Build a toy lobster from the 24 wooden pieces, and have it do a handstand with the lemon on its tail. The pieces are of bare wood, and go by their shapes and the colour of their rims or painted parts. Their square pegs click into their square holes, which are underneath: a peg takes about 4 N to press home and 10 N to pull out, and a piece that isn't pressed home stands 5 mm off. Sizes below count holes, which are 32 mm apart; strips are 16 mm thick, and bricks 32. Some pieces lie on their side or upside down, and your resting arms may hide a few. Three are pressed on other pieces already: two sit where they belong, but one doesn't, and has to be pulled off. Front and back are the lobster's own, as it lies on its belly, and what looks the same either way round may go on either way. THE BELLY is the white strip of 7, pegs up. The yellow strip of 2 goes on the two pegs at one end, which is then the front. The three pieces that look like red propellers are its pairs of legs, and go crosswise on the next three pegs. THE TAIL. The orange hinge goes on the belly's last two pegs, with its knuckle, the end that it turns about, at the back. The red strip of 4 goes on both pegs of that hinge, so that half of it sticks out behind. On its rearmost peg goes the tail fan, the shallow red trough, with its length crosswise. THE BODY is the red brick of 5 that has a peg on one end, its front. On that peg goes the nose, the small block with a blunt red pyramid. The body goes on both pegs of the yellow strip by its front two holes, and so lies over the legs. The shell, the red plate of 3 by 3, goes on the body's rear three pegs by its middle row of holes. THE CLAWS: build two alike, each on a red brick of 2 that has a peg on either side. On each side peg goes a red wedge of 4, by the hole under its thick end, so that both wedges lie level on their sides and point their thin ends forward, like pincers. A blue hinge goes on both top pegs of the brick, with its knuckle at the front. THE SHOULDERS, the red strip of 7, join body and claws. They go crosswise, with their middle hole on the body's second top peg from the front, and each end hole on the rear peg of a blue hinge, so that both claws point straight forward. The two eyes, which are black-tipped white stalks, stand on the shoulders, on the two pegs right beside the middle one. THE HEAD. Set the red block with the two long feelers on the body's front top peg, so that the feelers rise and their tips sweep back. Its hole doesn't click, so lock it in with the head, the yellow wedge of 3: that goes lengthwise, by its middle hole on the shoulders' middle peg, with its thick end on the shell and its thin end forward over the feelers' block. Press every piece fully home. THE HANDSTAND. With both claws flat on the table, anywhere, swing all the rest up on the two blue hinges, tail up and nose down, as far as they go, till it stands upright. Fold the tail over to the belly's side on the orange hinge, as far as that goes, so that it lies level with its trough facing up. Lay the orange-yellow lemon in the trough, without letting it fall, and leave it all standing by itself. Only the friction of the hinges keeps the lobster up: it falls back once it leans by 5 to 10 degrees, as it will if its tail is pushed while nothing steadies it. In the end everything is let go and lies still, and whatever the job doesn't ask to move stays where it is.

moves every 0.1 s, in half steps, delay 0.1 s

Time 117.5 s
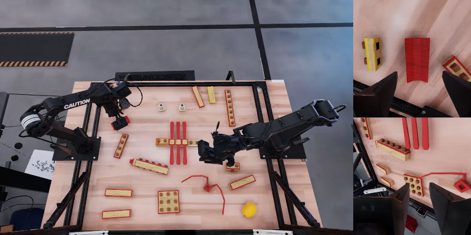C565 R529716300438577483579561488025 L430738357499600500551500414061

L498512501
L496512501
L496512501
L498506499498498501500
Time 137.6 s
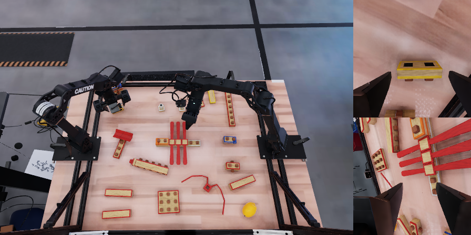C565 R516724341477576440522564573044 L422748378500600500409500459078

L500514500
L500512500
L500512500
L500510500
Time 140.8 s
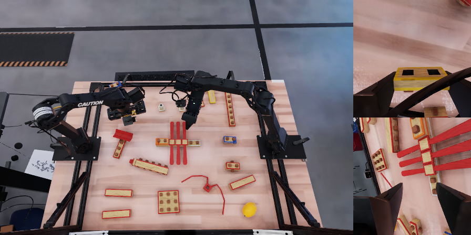C565 R516724341477576440522564573044 L444743366500598522403505477063

L553496474515510502490
L554496471515512502490
L554496473515512502490
L554494473515512502490
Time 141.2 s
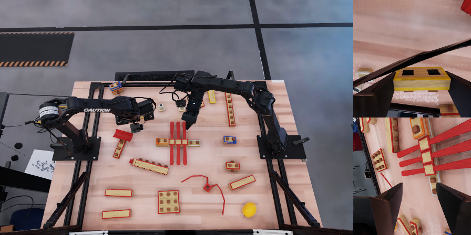C565 R516724341477576440522564573044 L455742360502595532401506486063

L553494474515512502490
L554494473515510500490
L554496473515512502490
L554494473517512501490
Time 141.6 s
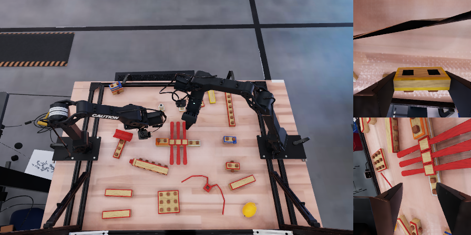C565 R516724341477576440522564573044 L466741355504591541400507495063

L554494473517512501490
L553496474515512502490
L553496474515512500490
L554494473515512500490
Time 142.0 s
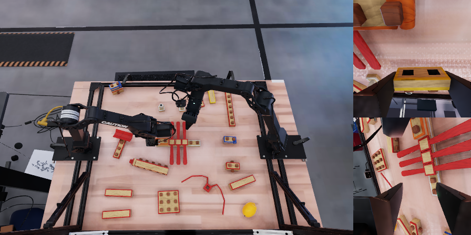C565 R516724341477576440522564573044 L476741349507586550400506504063

L554494473515510502490
L554494473515512502490
L554494471515512502490
L554494473517512501490
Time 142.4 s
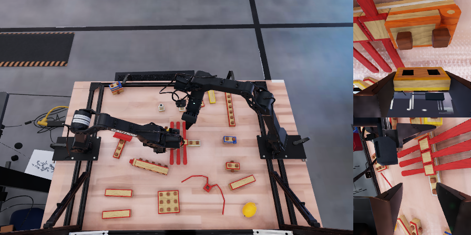C565 R516724341477576440522564573044 L487740344511581558401504513063

L554494473517512501490
L554494473515512500490
L547494477513510500490
L540496480513508500490
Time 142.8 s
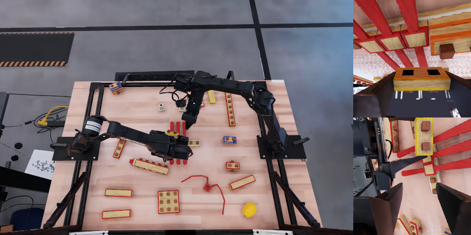C565 R516724341477576440522564573044 L498739338516574565402502522063

L533496484511506501490
L527496486509506501490
L526496488506506500490
L524496489506506500490
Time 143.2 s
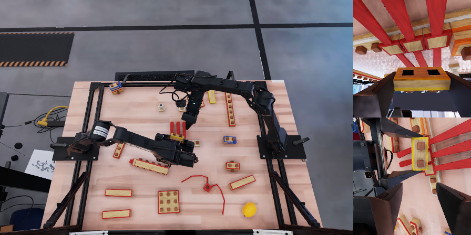C565 R516724341477576440522564573044 L504739334519570569404500527063

L526494490506506500490
L524494491507506502490
L531474507509504501490
L538454522508504500490
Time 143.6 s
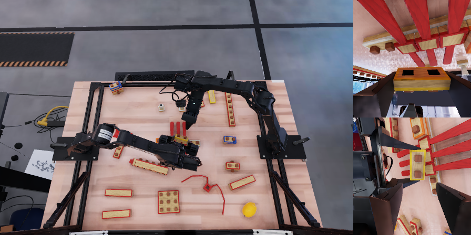C565 R516724341477576440522564573044 L510737333521567571405498531063

L524464518
L508488506
hold
hold
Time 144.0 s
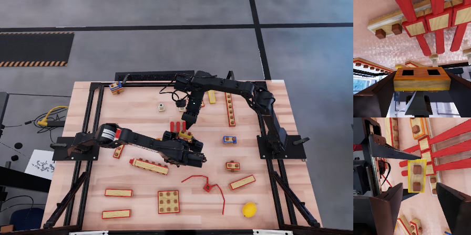C565 R516724341477576440522564573044 L514732335523565573405497532063

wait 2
R497508497
R493512490
R494514487498498501500
R494514487
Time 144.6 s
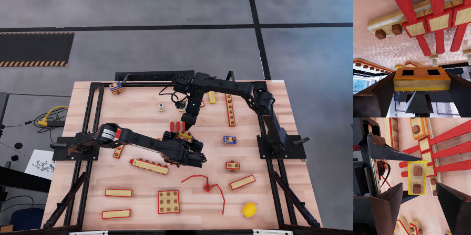C565 R515725340478576439522564573044 L514732335523565573405497532063

R495514489
R495512491
R496508493
R496508493
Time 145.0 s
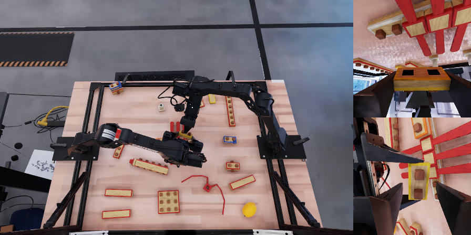C565 R514728338478576439521565573044 L514732335523565573405497532063

R498508492
R498508492
R498506492
R496506495
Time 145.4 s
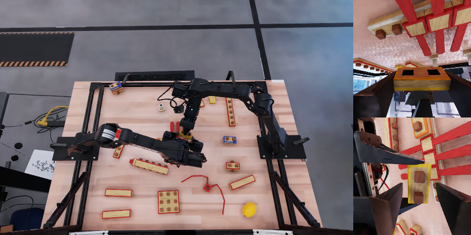C565 R513729337478576439521565573044 L514732335523565573405497532063

R496506495498500501500
R496506495
R498506494
R499504496
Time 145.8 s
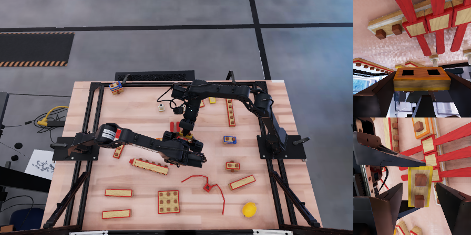C565 R513731336478575438521566573044 L514732335523565573405497532063

R499504496
R498506494
R496506495
R496504495
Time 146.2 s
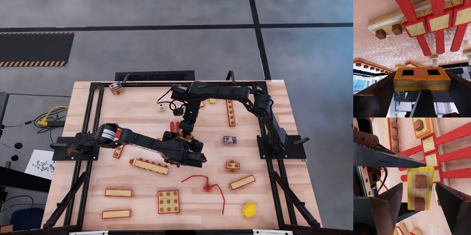C565 R512732335478575438521566573044 L514732335523565573405497532063

hold
hold
R501500502500500500460
R501500502500500500460
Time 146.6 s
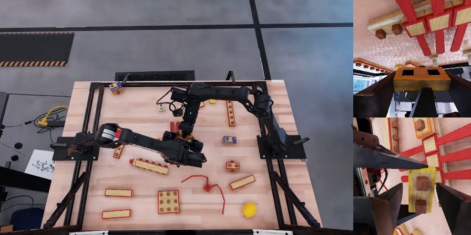C565 R512732334478576438521565573038 L514732335523565573405497532063

R500500500500500500469
R500498500500500500470
R500500500500500500470
R500498500500500500470
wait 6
L499502498500500500514
L499500498500500500510
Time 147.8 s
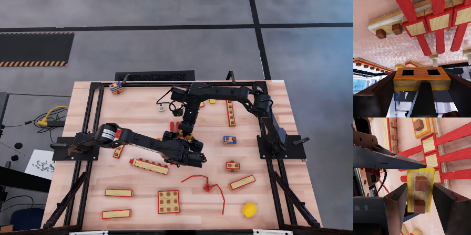C565 R512732334478576438521565573031 L514732335523565573405497532063

L495496489500500500509
L492486481
L491480478498500499500
L491478478
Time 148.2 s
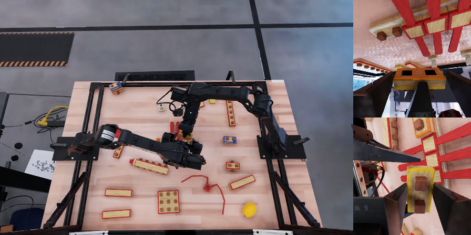C565 R512732334478576438521566572031 L512731333522565573405497532072

L493486483498498499500
L487492485494494495500
L481494485489490493500
L476494482488488493500
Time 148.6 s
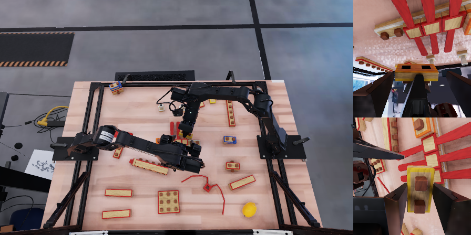C565 R512732334478576438521566572031 L510729330522567571404500529072

L475494480488488493500
L473500485485486492500
L472504490485484492500
L475506493485484492500
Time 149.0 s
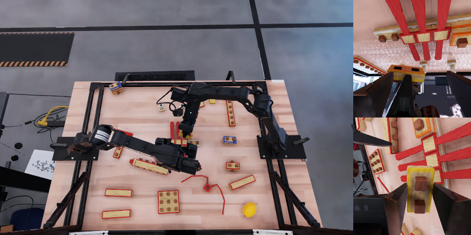C565 R512732334478576438521566572031 L505728326519572567402507520072

L474506491485486492477
L472506490484486490477
L472506490483484491486
L481504493488488493500
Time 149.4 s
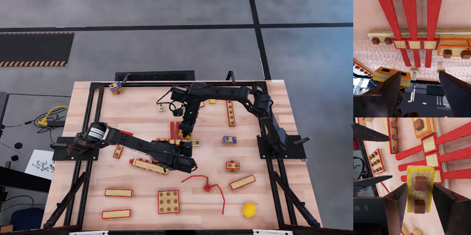C565 R512732334478576438521566572031 L500729325516578561401514508051

L481504493489488493500
L477504492487486491500
L472506490483484491500
L481504493488490495500
